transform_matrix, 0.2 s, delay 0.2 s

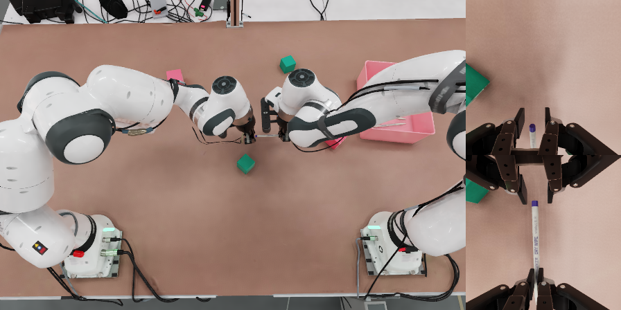R 366 -164 63, 0 1 -100, 100 2 0, 9. L 367 -52 48, -1 -27 -96, 100 1 -1, 32. Camera -93 21 1040, 36 0 -93, -1 -100 -1
right matrix: -0.017 1.000 -0.003 0.366 1.000 0.017 0.006 -0.164 0.006 -0.003 -1.000 0.063; gripper: 0.009
left matrix: -0.017 1.000 -0.006 0.367 0.962 0.014 -0.272 -0.052 -0.272 -0.011 -0.962 0.048; gripper: 0.032

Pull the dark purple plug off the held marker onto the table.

right matrix: -0.017 1.000 -0.004 0.370 1.000 0.017 0.008 -0.160 0.008 -0.004 -1.000 0.057; gripper: 0.000
left matrix: -0.020 1.000 0.002 0.371 0.967 0.020 -0.253 -0.051 -0.253 -0.003 -0.967 0.048; gripper: 0.031
